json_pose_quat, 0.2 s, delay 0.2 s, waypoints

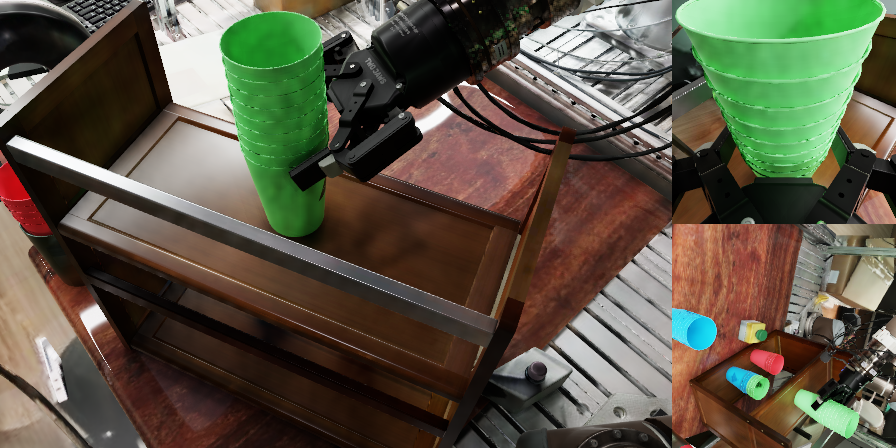R 433 198 358, 28 86 -42, 93 -35 -11, 87. Camera 135 394 723, 45 -40 -80, -65 -76 1
{"arm": {"position": [0.433, 0.198, 0.358], "rotation": [0.343, -0.709, -0.455, -0.415], "gripper": 0.087}}

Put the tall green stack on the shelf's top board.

{"arm": {"position": [0.408, 0.121, 0.396], "rotation": [0.340, -0.708, -0.457, -0.417]}}
